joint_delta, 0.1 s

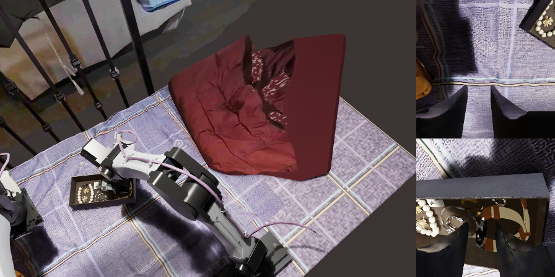R joints 22 126 90 -34 4 61, 437 -15 30, 35 6 -93, -60 -75 -27, 31. L joints -1 110 94 -53 0 -1, 417 203 146, 37 0 -93, 0 -100 0, 27. Camera -37 -30 958, 41 -31 -86, -60 -80 0

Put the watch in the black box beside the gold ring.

R495461522469500495501 L500500500500500500499
